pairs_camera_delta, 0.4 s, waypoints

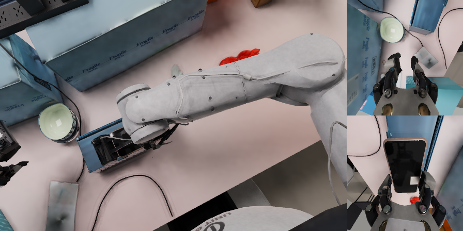R -92 49 792, -13 23 96, -44 -89 14, 76. L -383 106 703, 34 -12 93, 65 75 -13, 26. Camera 919, 0 -17 -98

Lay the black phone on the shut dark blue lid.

R: position x=-74 y=+19 z=+8 rotation rx=+0.6 ry=+3.0 rz=+1.1 grip=-21 | L: position x=+0 y=+0 z=+0 grip=-1
